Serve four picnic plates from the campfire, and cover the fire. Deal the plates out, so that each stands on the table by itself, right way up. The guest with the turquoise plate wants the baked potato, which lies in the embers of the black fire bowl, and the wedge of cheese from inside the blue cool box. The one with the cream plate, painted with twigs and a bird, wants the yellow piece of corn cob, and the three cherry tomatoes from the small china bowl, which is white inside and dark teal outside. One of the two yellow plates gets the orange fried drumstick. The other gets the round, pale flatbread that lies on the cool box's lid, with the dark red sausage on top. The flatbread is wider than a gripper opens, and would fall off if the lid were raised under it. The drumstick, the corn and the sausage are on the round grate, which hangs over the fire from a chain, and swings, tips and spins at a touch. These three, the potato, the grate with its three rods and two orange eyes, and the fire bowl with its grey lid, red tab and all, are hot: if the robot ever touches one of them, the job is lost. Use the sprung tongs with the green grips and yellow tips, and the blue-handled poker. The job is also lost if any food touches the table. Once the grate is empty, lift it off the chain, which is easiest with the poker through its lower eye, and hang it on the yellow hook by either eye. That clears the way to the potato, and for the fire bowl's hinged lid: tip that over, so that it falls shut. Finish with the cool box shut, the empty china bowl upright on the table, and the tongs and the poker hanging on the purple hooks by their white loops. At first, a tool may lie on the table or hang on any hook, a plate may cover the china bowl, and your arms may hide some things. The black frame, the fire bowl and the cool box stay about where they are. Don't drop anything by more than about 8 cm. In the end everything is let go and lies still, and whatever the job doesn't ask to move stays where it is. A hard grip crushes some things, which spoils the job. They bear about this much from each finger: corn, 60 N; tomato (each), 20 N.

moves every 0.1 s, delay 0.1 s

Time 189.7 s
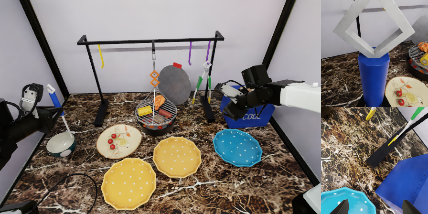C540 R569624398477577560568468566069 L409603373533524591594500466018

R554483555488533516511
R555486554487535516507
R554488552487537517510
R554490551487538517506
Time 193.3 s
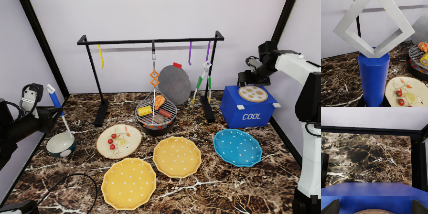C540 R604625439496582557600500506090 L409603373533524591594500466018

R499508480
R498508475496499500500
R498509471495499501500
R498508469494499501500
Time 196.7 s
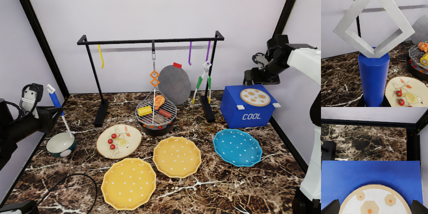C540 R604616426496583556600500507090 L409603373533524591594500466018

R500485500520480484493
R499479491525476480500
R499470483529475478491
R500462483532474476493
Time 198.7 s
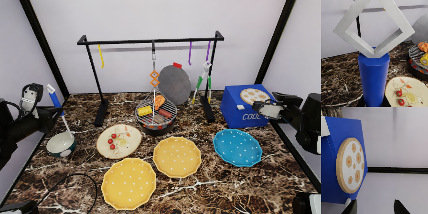C540 R606610391494514599504401514047 L409603373533524591594500466018

R498534497507499496500
R498546498499499500500
R497527496
R497506495504499500500
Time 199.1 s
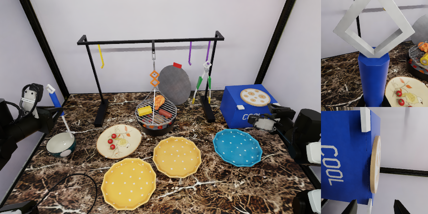C540 R606625390494516599499401516047 L409603373533524591594500466018

R497491495507499500500
R497491494506499500500
R497495494504499501500
R497498494503499501500
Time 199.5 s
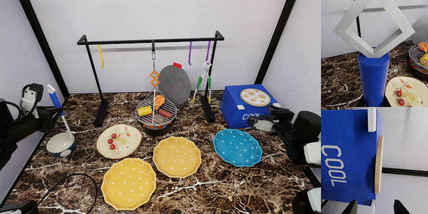C540 R606625391494514599499401514047 L409603373533524591594500466018

R497498494
R498497496
R499497498
R500497499
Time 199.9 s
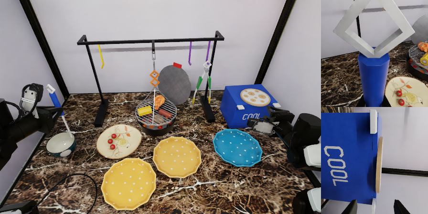C540 R606625389494512599498401512047 L409603373533524591594500466018

R500498500
hold
hold
hold
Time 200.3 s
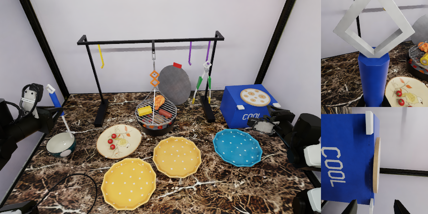C540 R606624389493511599499401511047 L409603373533524591594500466018

R500502508502500500500
R499503516504500500500
R499504522504500500500
R500501525504500500500
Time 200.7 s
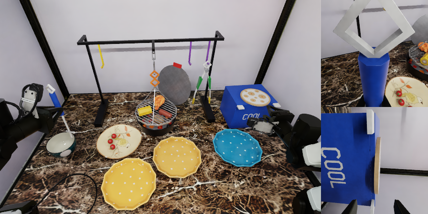C540 R606627390493511599500401511047 L409603373533524591594500466018

R499488522507500499500
R500482522508500499500
R499486520506500499500
R500490520504501499500
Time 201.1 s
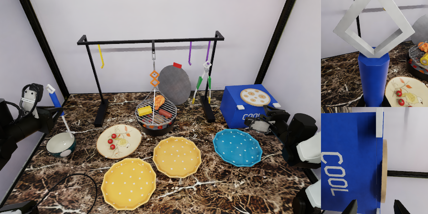C540 R605628394492509599500400509047 L409603373533524591594500466018

R500492517503501499500
R500494516
R501495517
R501495519
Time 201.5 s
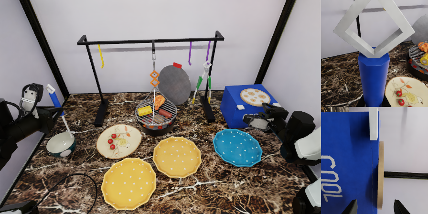C540 R605627397492508599500400508047 L409603373533524591594500466018

R501495518
R501495514
R501496511
R501496510
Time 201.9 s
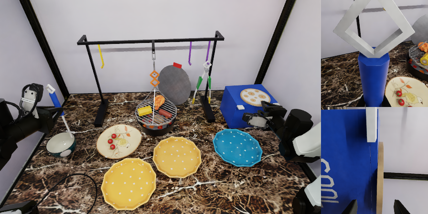C540 R605627399492507599500400508047 L409603373533524591594500466018

R501496510
R501496510502501500495
R501497508501501500495
R501498504501501500492
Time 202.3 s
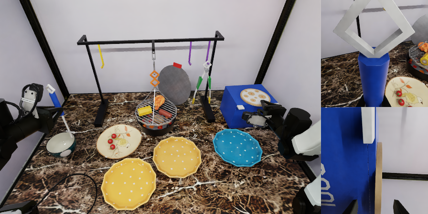C540 R605626401492507599500400507044 L409603373533524591594500466018

R500498502501500500492
R500499501501500500492
R500499501500500500492
R500500500500500500492
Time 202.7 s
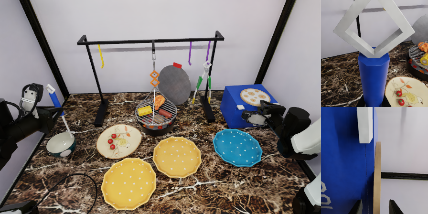C540 R605626402493506600500400506034 L409603373533524591594500466018

R500500500500500500492
R500500499500500500492
R500500499500500500492
R499500499500500500492
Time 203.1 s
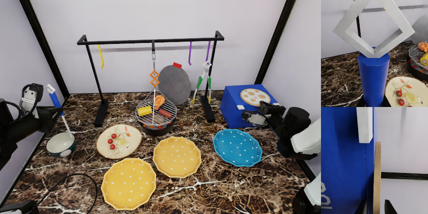C540 R605626402493506600500400506023 L409603373533524591594500466018

R499500499500500500492
R500500499500500500492
R500500499500500500493
R500500499500500500495
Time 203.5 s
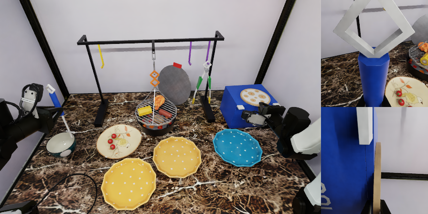C540 R605626402493506600500400506011 L409603373533524591594500466018

R500500499500500500495
R500501499499500500495
R500502499499500500495
R500504499498500500495
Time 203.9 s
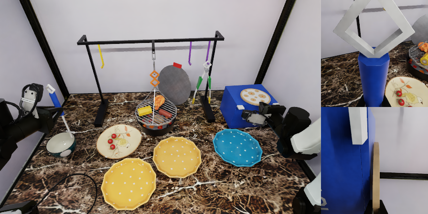C540 R605625402493504600499400504007 L409603373533524591594500466018

R500505499498500500506
R500504499
R500504499
R500504499
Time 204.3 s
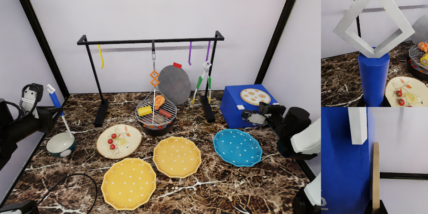C540 R605625402493504600499400504007 L409603373533524591594500466018

R500504499
R500504499
R500504500
R500504500
R500504500
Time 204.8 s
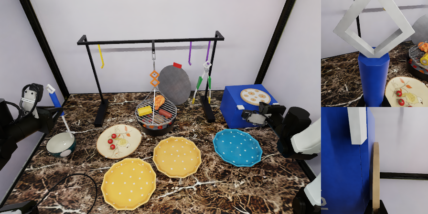C540 R605625402493504600499400504007 L409603373533524591594500466018

R500504500
R500504500
R500504500
R500504500
R500504500
R500504500
R500504500
R500504500
R500504500
R500504500
R500503500
R500503500
R500503500
R500503500
R500503500
R500503500
R499503497495499500500
R498502493492498501500
R489495488491494500500
R482492483491491499500
R464490476491485498500
R449488470492479497500
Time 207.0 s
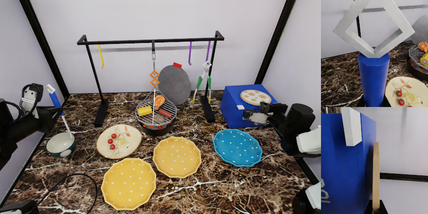C540 R604623399491512599499401512007 L409603373533524591594500466018

R436488466494476496500
R434487464497476496500
R436489465499478496500
R438490466501480497500
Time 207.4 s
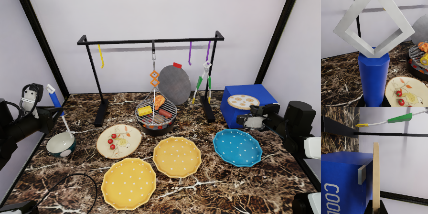C540 R586620390471522593493402520007 L409603373533524591594500466018

R438493466502481498500
R439493468504482498500
R441490470507483500500
R443485474510484502500
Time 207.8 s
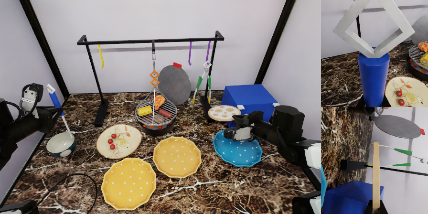C540 R565623378451530582485405526007 L409603373533524591594500466018

R443486475511484503500
R442486476511483505500
R440490476510482506500
R439491476510481508500
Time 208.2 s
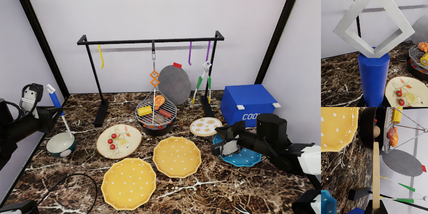C540 R547630366436536568475407526007 L409603373533524591594500466018

R440493477511480510500
R441494478511480511500
R451493485511484512500
R458489490512486514500
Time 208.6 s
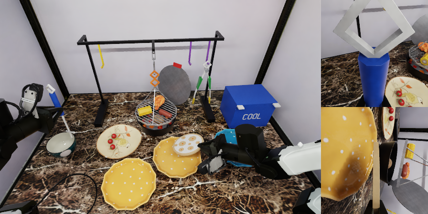C540 R531642357426543551465410525007 L409603373533524591594500466018

R473490498511492513500
R483495502509495511500
R489488503509497510500
R492486500507498509500
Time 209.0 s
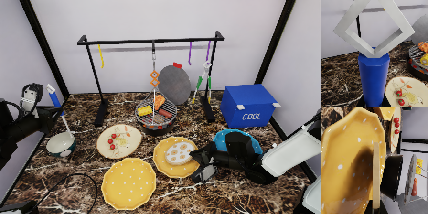C540 R525649355422541546465409523007 L409603373533524591594500466018

R495484499506498507500
R495484498506498507500
R495484498506498507500
R495484498506498507500
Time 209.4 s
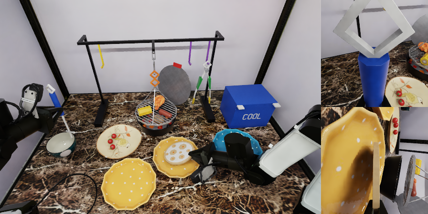C540 R524649355421540546466408522007 L409603373533524591594500466018

R495484499505498507500
R495484501505499506500
R495484502505499506500
R495484503505499506500
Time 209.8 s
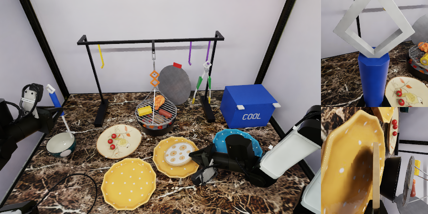C540 R524649354420539546467408521007 L409603373533524591594500466018

R495485504504500505500
R497488504503500504500
R498491503502500502500
R499493503
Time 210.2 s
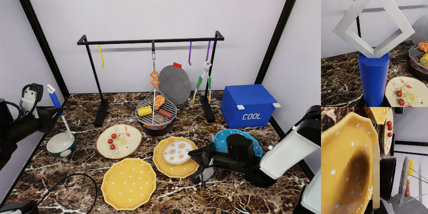C540 R523647354418535546470406518007 L409603373533524591594500466018

R499495503
R499495503
R499495503
R499495503
R499496503
R500497503
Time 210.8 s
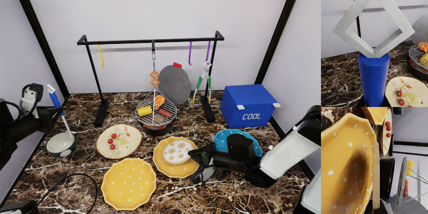C540 R523646354418534546470406517007 L409603373533524591594500466018

R499498502
R499499502
hold
hold
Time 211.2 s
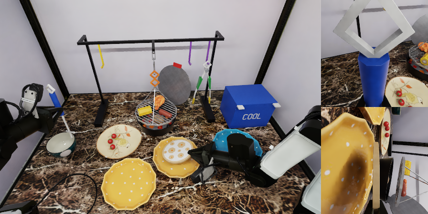C540 R523645354418533546471406517007 L409603373533524591594500466018

hold
R500502499
hold
hold
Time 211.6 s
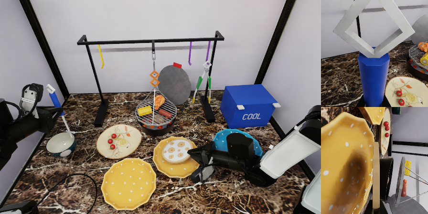C540 R523645354418534546471406517007 L409603373533524591594500466018

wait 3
R500505500
R500510501
R500515501
R501518501
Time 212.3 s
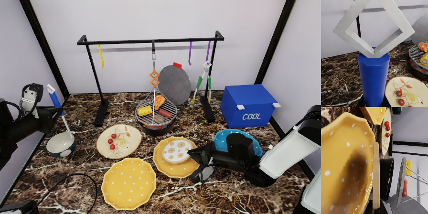C540 R523647354418534546470406517007 L409603373533524591594500466018

R500512500
R500503500502500502500
R501500499502500502514
R501500499502500502512
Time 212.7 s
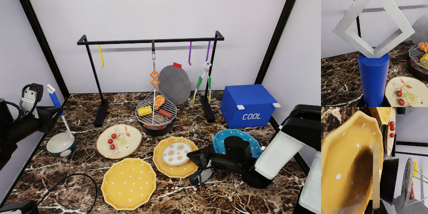C540 R522650355418535546470406518008 L409603373533524591594500466018

R502502498501500501509
R503505498
R509506494498500497500
R514506490497500496500
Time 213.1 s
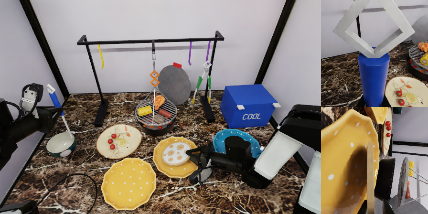C540 R522649355417532546472405516019 L409603373533524591594500466018

R520506487496500494500
R523505485495500493500
R523501485495500493500
R523501484495500492500
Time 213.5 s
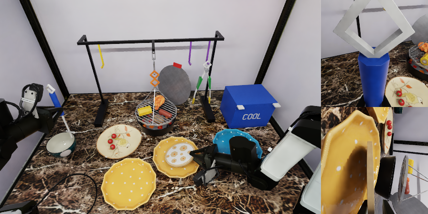C540 R526647353418533547471406516019 L409603373533524591594500466018

R520499484494499492500
R518497485494499492500
R514505487493499492500
R511514489493499492500
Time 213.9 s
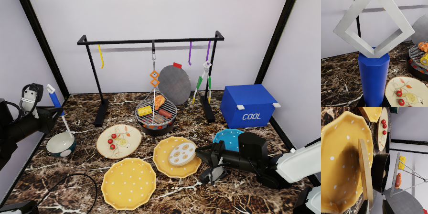C540 R530640351418533548471406515019 L409603373533524591594500466018

R508522492492499492500
R507522493493499493500
R506518495494500494500
R505516495495500495500
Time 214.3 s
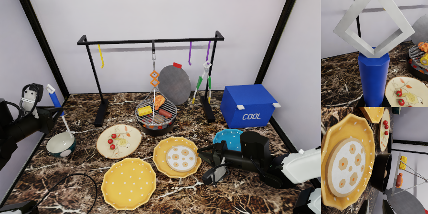C540 R531640350419536546468407517019 L409603373533524591594500466018

R504514495496500496500
R503510496497500497500
R503507497
R502505498
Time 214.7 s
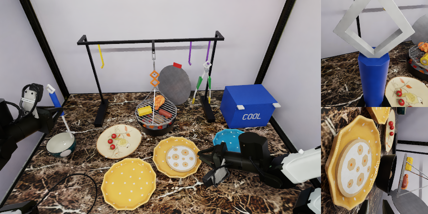C540 R532643349420540545465408520019 L409603373533524591594500466018

R501502498
hold
hold
hold
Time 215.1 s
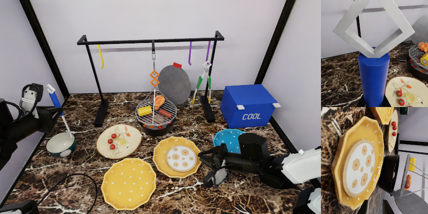C540 R532644349421542544464409521019 L409603373533524591594500466018

R500498501
R500498501
R500498501
R500498501
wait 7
R504497505496506505500
R509496509491511509500
R517495515485519513500
R522493519481524517500
R526491521480526520500
R528492522479527521500
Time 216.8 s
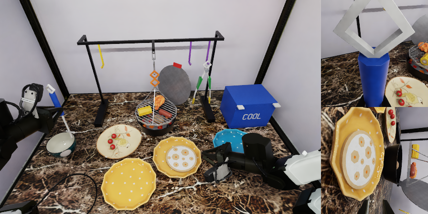C540 R537644352424541551476410537019 L409603373533524591594500466018

R530493523479527522495
R529491523480526524495
R530492523480526525493
R531492523481525525500
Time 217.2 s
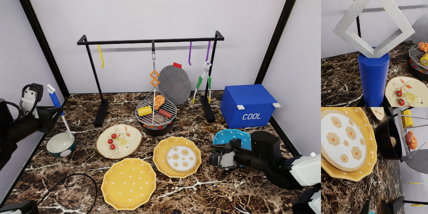C540 R546643359432538562504417556014 L409603373533524591594500466018

R532490524483525526500
R533489525485525527500
R533490525485525528500
R533489525486525529500
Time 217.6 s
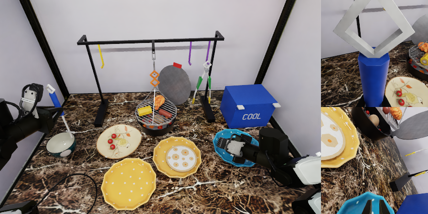C540 R557641366442536573536431563011 L409603373533524591594500466018

R533489525488525530500
R534489526489526530500
R533488527490526531500
R534488527491526531500
